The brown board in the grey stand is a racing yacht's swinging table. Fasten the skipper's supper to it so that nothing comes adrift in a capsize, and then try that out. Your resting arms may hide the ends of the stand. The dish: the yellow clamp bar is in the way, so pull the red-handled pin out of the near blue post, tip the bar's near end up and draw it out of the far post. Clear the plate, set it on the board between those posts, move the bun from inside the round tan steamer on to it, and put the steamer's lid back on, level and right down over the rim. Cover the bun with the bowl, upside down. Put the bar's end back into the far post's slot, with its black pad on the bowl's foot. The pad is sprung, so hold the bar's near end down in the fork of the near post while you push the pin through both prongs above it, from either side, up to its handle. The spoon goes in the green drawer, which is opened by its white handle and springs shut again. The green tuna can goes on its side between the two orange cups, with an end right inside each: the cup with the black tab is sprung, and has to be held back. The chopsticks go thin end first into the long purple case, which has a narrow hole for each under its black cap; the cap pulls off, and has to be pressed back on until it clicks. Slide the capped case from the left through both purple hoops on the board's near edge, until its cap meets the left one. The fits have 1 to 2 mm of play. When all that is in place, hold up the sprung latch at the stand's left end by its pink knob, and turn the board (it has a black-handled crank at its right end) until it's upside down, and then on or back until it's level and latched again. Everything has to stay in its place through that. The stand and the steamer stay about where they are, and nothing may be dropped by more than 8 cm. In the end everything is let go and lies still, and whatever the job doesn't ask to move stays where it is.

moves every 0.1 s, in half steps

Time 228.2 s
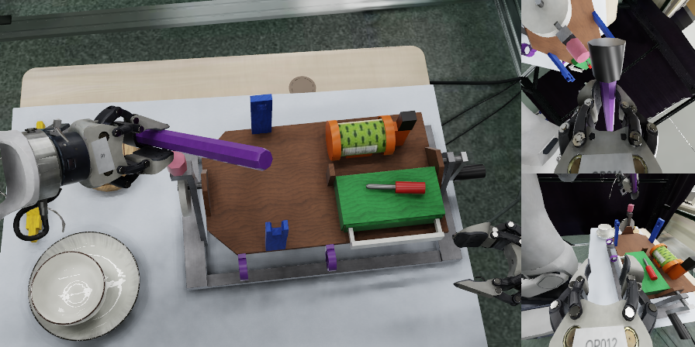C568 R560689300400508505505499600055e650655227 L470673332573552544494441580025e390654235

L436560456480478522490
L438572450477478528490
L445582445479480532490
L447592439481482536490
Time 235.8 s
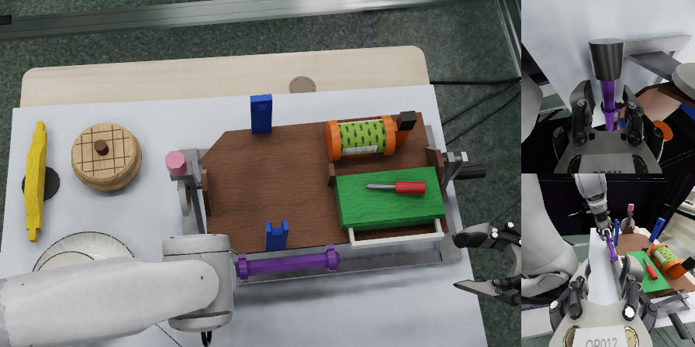C568 R560690300400508505505499600055e650655227 L482730303499597526490474596051e407655265

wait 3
L476500498
L454500494
L426498491
L415498488e447462441
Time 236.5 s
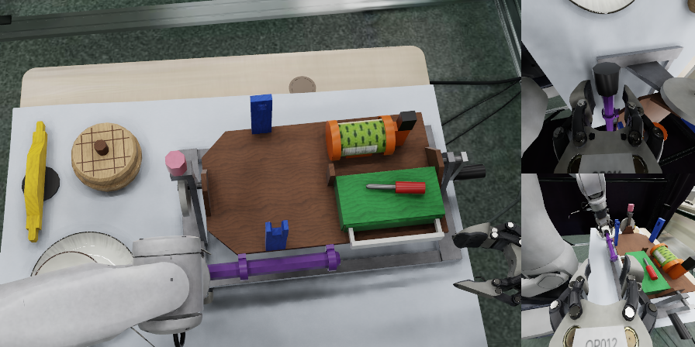C568 R560690300400508505505499600055e650655227 L472730302500597526490475596051e401652258

L407498487e448460433
L405496487500498504500
L431498490
L454500494
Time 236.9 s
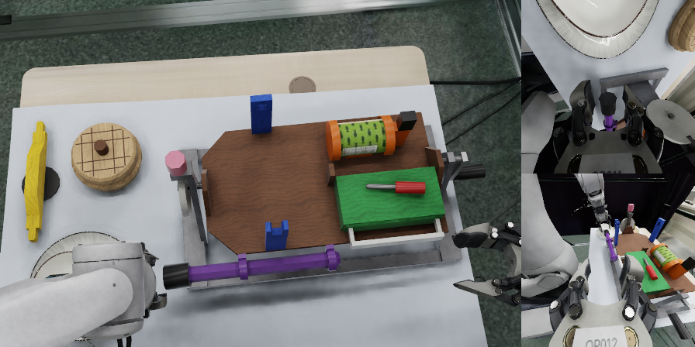C568 R560690300400508505505499600055e650655227 L456729300499597525490475596051e393646246

L480500496
L490500497
hold
hold
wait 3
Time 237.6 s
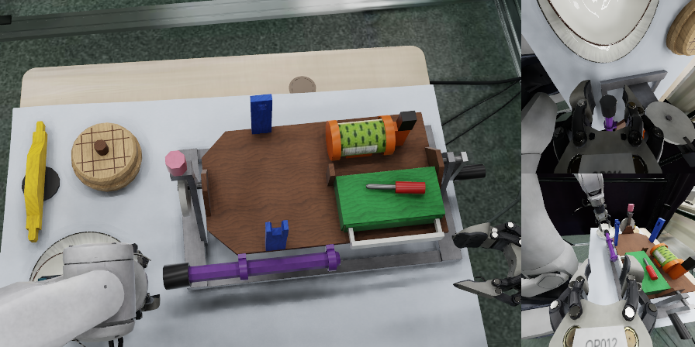C568 R560690300400508505505499600055e650655227 L454729300498597525490475596051e392645244

L500500498500500500460
L500500500500500500460
L500500500500500500471
L500500500500500500489
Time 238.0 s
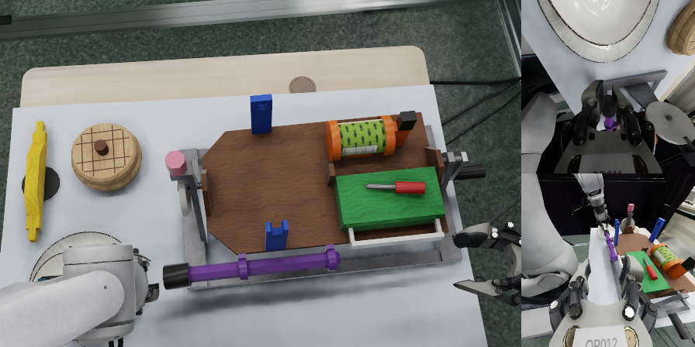C568 R560690300400508505505499600055e650655227 L454729300498597525490475596010e392645244

hold
hold
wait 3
L518502502
L538502505
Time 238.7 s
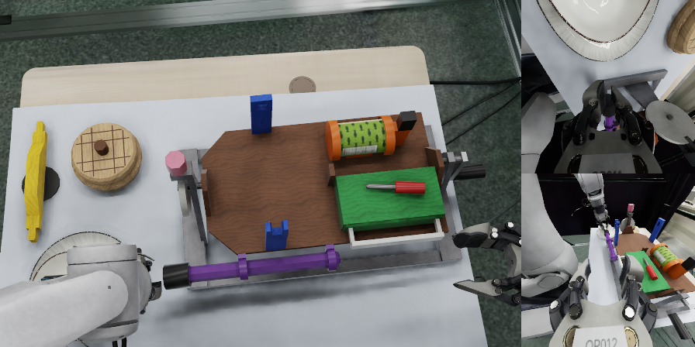C568 R560690300400508505505499600055e650655227 L457729300498597525490475596008e393646246

L550500505
L550500507
L550500507
L548500506
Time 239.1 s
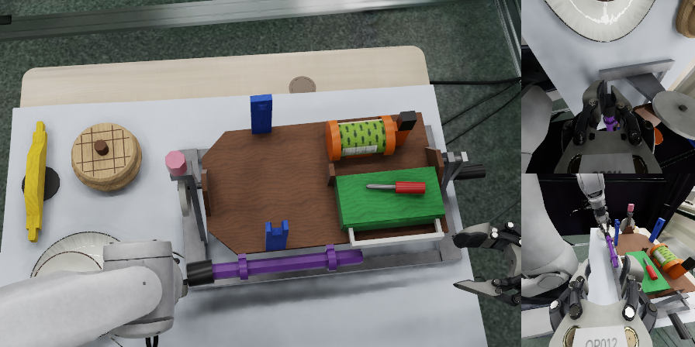C568 R560690300400508505505499600055e650655227 L466729301498597525490475596008e398648255

L548500506
L546500506
L532500503e523490532
L520500502e516482524
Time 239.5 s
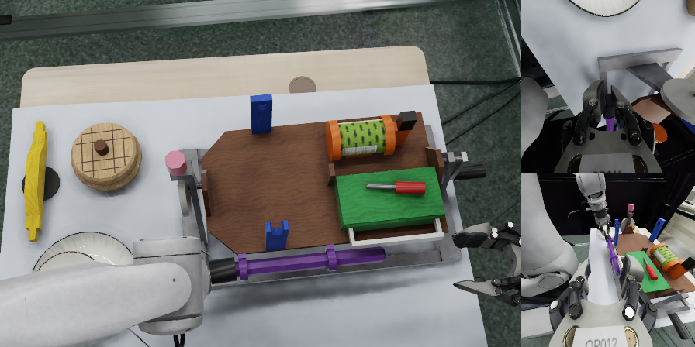C568 R560690300400508505505499600055e650655227 L474730302499597525490475596008e402649261

L510498503
L512500503
L508500501
L504500500
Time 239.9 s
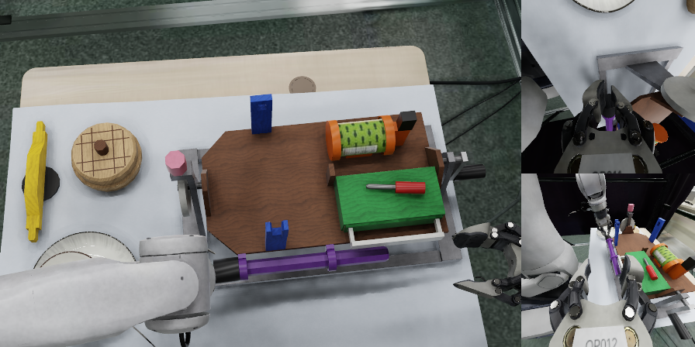C568 R560690300400508505505499600055e650655227 L475729302498597525490475596008e404648263

L504500500
L504500498
L504500498
L504500500
L504500500
L504500498
L504500498
L504500500e504492504
L504500500e504492504
L504498500
L504500498
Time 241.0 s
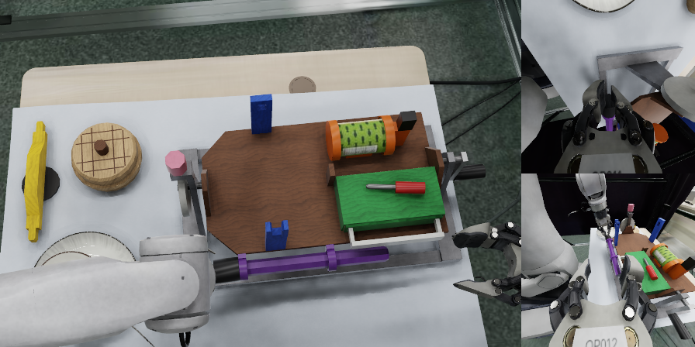C568 R560690300400508505505499600055e650655227 L475729302498597525490475596008e404647263

L504500498
L504500500
L504500500
L504500498
L506500499
L504500498
L504500500
L504500500
L504500498
L506500499
L504500498
L504500500
R500500500500500500540 L484482495502504500517
R500500500500500500540 L465466491502506500517
R500500500500500500540 L464472499506524503511
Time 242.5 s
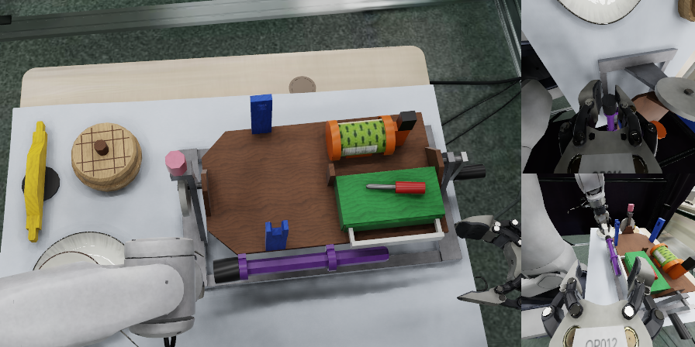C568 R560690300400508505505499600093e650655227 L471726302499596527496473596023e400644259

R500500500500500500539 L477486508510544505500
R500500500500500500527 L479496508509552507500
R500500500500500500513 L481498508509552507500
L481500508509552507500
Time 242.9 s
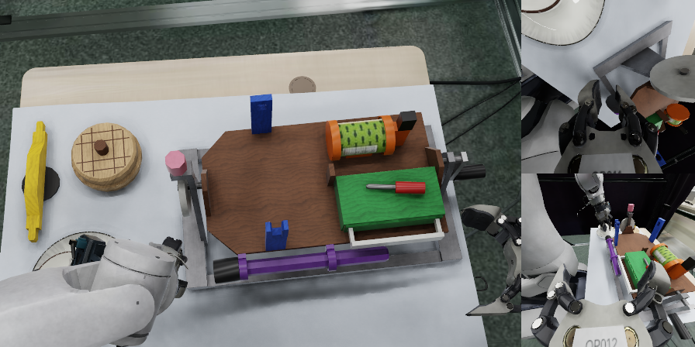C568 R560690300400508505505499600125e650655227 L467724304507594534534466588024e395641251

L481500508509554507500
L479500508509552509500
L479500508509552509500
L481500510509552507500
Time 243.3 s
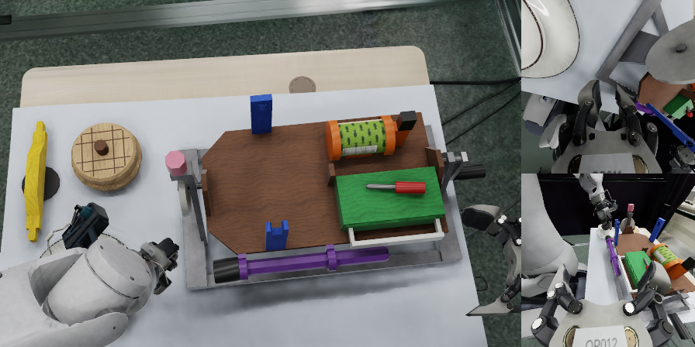C568 R560690300400508505505499600125e650655227 L464724307516592537569463562024e391639244

L479500510509550507500
L477500510507552507500e494472481
L479498512509552507500e495472486
L475498514511552509500
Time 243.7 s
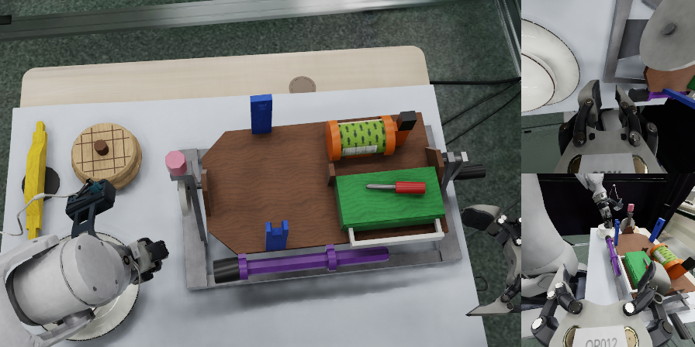C568 R560690300400508505505499600125e650655227 L460724309526590535589464526024e390635239

L477500512509552509500
L473500512507552509500
L471500513505552509500
L465502513503552510500
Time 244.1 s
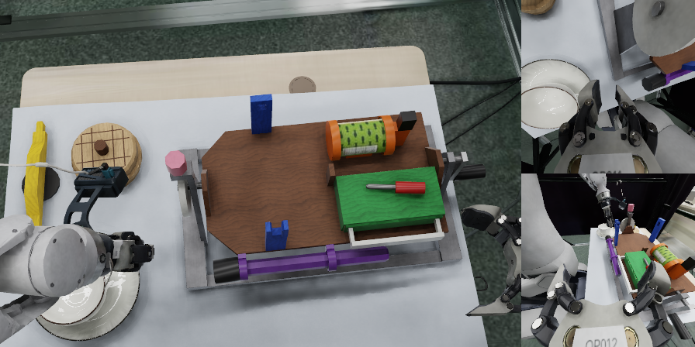C568 R560690300400508505505499600125e650655227 L456724311533590528594468491024e390633238

L463502513503552510500
L459502510501552512500
L455504510499552514500
L453504510499552514500e508506523
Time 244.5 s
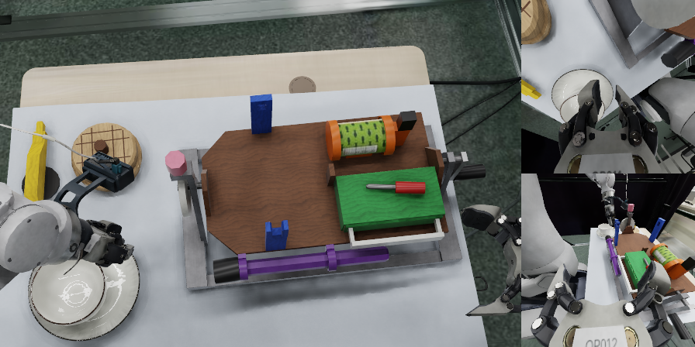C568 R560690300400508505505499600125e650655227 L448724312534593514585476453024e391631242

L449506509497552514500e510508525
L447508507493550515500
L441508507492550517500
L441508507492552517500
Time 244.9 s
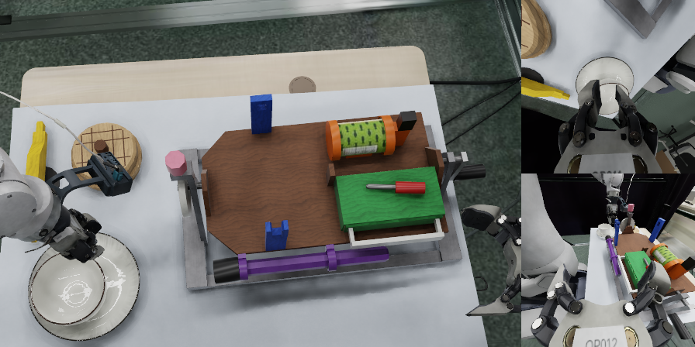C568 R560690300400508505505499600125e650655227 L435726313524597496559482421024e394631248

L439508506492552519500
L441508507492550519500
L443508505492546517500
Re502490504 L460508502495534512500e509512515
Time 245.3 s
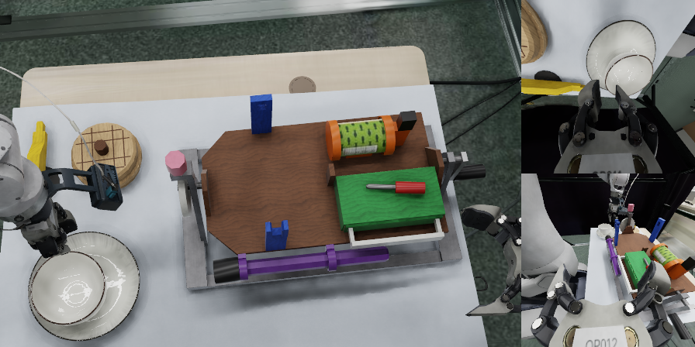C568 R560690300400508505505499600125e650654227 L423727314507599485530484406024e398631255

Re502490504 L476508500495520508500
R500504498 L494504499498510502500
hold
hold
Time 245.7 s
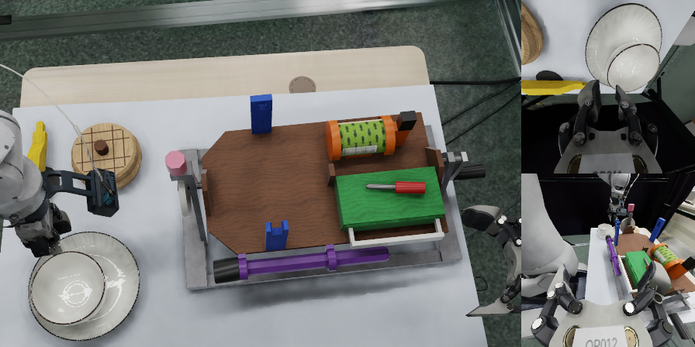C568 R560690300400508505505499600125e650653228 L421728314504599484524483404024e398632256

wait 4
L500528498
L501558494
L501558490
L503542492
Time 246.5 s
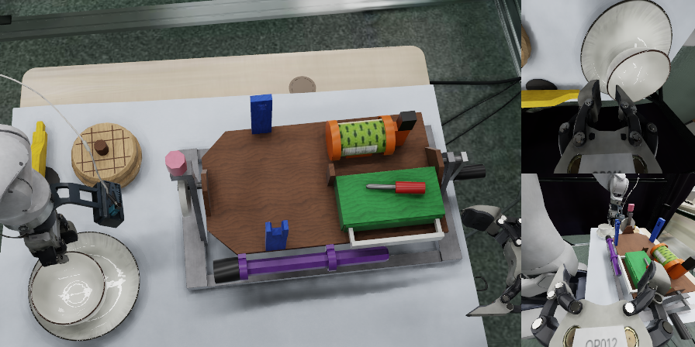C568 R560690300400508505505499600125e650653228 L422737313504599484523483404024e398636257

L502528498
L500526496
L500516498
L500506500
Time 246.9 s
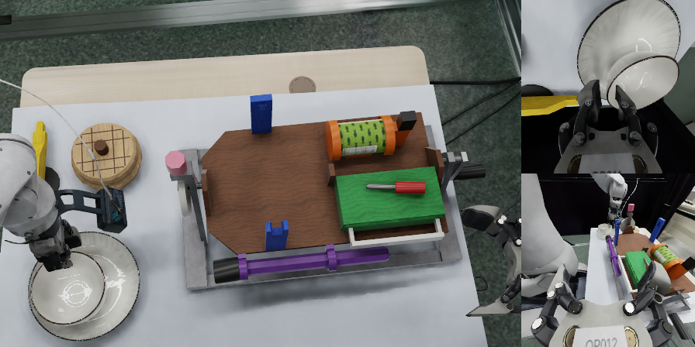C568 R560690300400508505505499600125e650653228 L422741312504599483523483404024e399638257

hold
hold
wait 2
L500500500500500502475
L500500500500500500475
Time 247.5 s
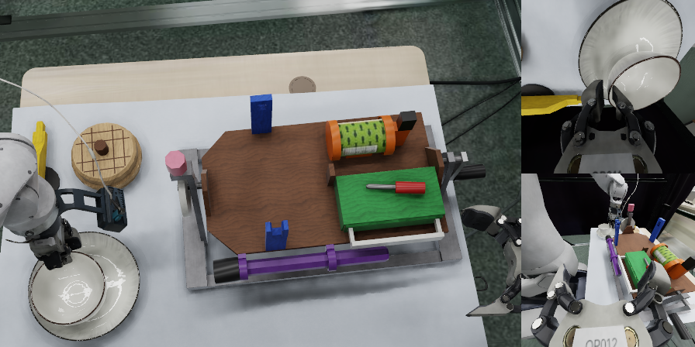C568 R560690300400508505505499600125e650653228 L422741312503599484524483404009e399638258

L502500500500500500488
hold
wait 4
L500478498
L502456498
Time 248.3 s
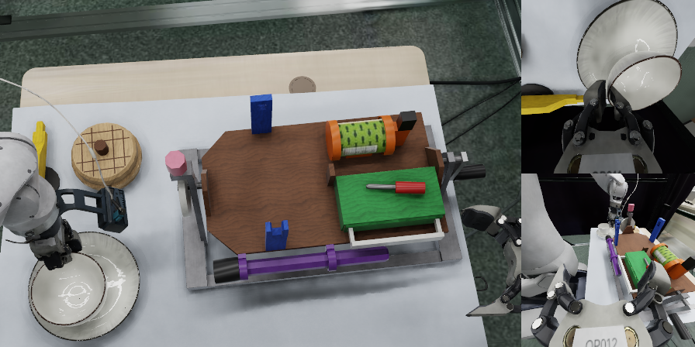C568 R560690300400508505505499600125e650653228 L422739312503598483524483404005e398637256

L522440498507500489496
L543434494514502479496
R475492508496508498500 L568428486521502468496
R450486517494516495500 L588422482528504460496
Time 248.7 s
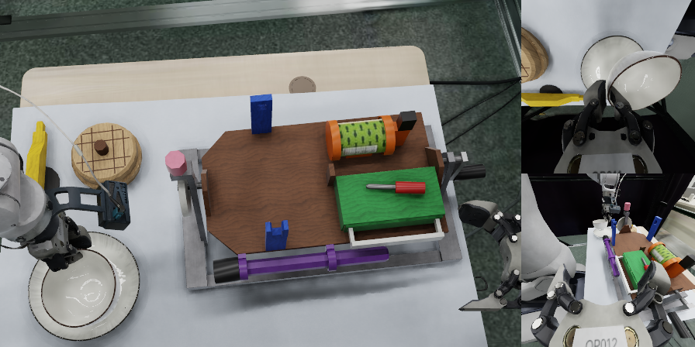C568 R557689302401510510510500599125e650653228 L433725309521598494521490403005e393633246

R433476512487512493500 L592418478530504461496
R427474509477510492500 L593418476530504459496
R440468500467500493500 L592418478530504459496
R459468492456490494500 L591420476528502460496
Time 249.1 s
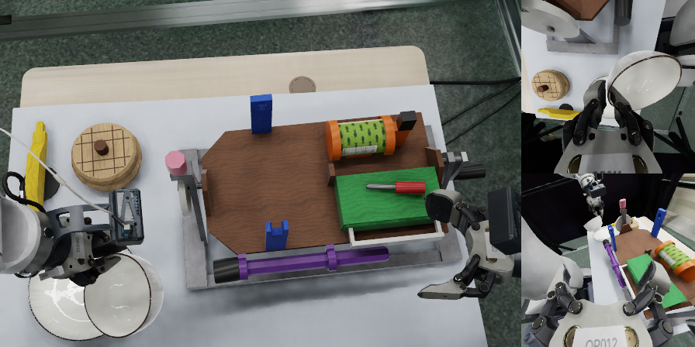C568 R545685304402518512516523596125e649654232 L452709305549586513518505402005e387634229

R470468495456488494500 L593422476528504460496
R472470499456490494500 L590424478528506458496
R474472500454490494500 L590428482526508458496
R474472500454490494500 L589434488524508458496
